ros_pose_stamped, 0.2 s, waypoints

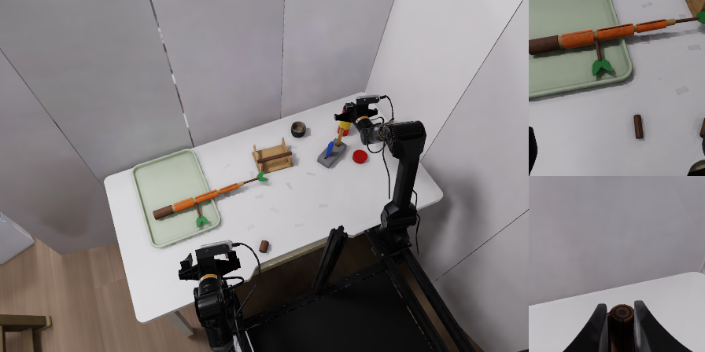R 497 -416 162, 93 -20 -32, -21 -98 -1, 14. L 90 280 247, 78 -16 -60, -19 -98 1, 100. Camera -333 279 1292, 49 -20 -85, -38 -92 -1
right_pose: {position: {x: 0.4972, y: -0.4162, z: 0.1622}, orientation: {x: 0.807, y: -0.088, z: 0.580, w: 0.059}}
right_gripper: {position: 0.0143}
left_pose: {position: {x: 0.0900, y: 0.2797, z: 0.2468}, orientation: {x: 0.891, y: -0.084, z: 0.443, w: 0.050}}
left_gripper: {position: 0.0998}

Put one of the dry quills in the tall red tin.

right_pose: {position: {x: 0.4990, y: -0.4178, z: 0.1658}, orientation: {x: 0.804, y: -0.086, z: 0.586, w: 0.061}}
right_gripper: {position: 0.0000}
left_pose: {position: {x: 0.0901, y: 0.2796, z: 0.2469}, orientation: {x: 0.891, y: -0.084, z: 0.443, w: 0.050}}
